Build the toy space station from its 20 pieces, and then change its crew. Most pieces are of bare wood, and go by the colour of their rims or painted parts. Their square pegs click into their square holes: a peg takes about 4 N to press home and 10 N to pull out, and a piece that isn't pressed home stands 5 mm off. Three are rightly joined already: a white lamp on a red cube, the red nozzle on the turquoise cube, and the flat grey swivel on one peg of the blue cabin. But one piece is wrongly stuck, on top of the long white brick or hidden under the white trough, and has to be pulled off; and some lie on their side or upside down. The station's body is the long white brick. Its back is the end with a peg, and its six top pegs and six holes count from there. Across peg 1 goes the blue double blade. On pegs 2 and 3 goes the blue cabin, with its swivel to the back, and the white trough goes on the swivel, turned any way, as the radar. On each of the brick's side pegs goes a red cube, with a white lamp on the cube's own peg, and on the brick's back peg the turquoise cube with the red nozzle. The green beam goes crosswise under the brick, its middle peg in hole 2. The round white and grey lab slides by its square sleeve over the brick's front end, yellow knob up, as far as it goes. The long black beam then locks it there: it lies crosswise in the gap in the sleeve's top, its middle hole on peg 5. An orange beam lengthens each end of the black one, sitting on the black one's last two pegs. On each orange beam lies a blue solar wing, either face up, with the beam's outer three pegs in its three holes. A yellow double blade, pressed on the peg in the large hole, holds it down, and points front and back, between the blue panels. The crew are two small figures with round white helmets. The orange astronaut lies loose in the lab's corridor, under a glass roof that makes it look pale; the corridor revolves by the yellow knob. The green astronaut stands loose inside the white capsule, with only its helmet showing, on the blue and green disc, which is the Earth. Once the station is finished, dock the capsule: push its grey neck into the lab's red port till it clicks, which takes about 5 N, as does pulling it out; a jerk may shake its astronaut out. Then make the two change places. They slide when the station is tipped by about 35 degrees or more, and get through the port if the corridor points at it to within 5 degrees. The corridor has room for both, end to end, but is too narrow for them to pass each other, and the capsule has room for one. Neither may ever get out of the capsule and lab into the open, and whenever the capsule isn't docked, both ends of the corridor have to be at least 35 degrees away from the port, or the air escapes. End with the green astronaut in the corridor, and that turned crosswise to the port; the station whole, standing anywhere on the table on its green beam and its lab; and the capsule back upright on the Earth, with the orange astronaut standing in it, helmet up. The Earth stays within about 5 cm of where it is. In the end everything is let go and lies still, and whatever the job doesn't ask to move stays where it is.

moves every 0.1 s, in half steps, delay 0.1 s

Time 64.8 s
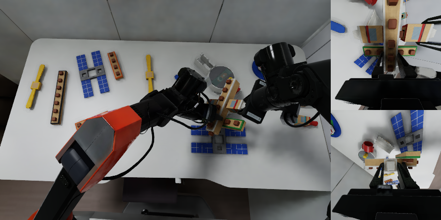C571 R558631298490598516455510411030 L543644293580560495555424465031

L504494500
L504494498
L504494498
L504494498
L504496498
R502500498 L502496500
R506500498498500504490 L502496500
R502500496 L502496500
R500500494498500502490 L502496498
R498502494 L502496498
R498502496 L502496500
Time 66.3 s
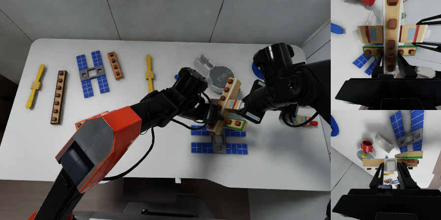C571 R557633298488598515455508411031 L544643293580559495554424464031

L498504502
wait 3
R498504502
R494508504
R494510504
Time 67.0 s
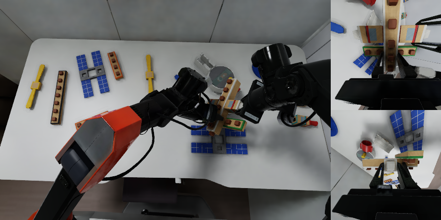C571 R556633298488598516455509411030 L543643293580560495555424465031

R496512502498498500490
R496510502
R496510502 L502496498
R496508502 L502494498
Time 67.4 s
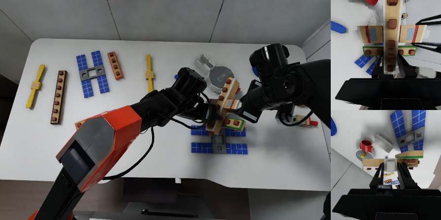C571 R556634298488598515455508411030 L543644293580560495555424465031

R496506500 L502494498
R498506500 L502494498
R498506500 L502494498
R498506500 L502494498
R498506500 L502494498
R498506500 L502494498
R498506500 L502494498
R498506500 L502494498
R498504500 L502496498
R498504502 L502496498
R498506502 L504496500
R500504502 L504496500
R500504502 L504496500
R506496500 L504496500
R512486497502502498490 L504496500
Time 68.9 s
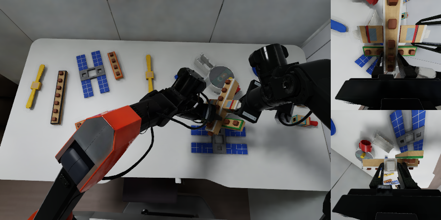C571 R556634298488598515455508411031 L543644293580560495555424465031

R510488497502502498515
R506492500502502500515
R504498500500502500513 L496506502
R508494495 L479536510493492513490
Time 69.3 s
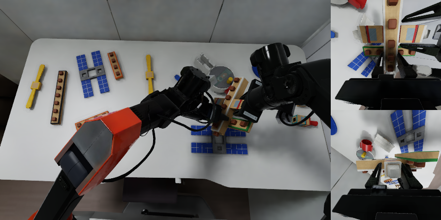C571 R556633298488598515455508411044 L547638291583555495549422460031

R508492497 L477542512493492513490
R510492497 L483536509495494508490
R508494497 L490524503494498504490
R508474497 L494512502
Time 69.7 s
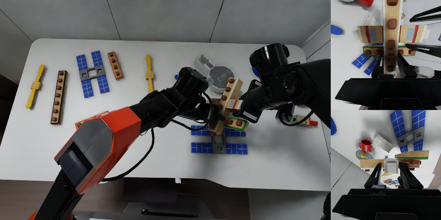C571 R556633298488598515455508411045 L544642292581559495553424464031

R508458493 L494508502
R510440495 L496504502
R514430493
R552458496500496494509
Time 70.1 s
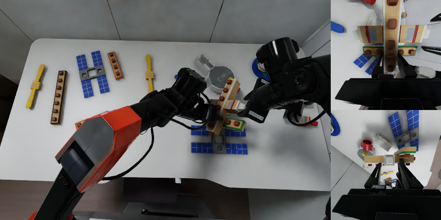C571 R559623296488598514456508410047 L543643293580559495554424465031

R590488497495492486509
R620530499489494483505
R630554501489494481500
R632570498486496479500 L504492506504488500490
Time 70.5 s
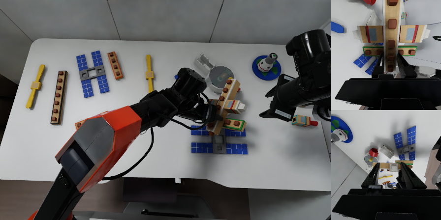C571 R577626296497600510464508407053 L543644293580559495554424465031

R628574499486494479500 L507486514508476499490
R624576499487492481500 L516476523518458497490
R624578499485494481500 L524468530524446494490
R618578497487494481500 L531472534527442492490
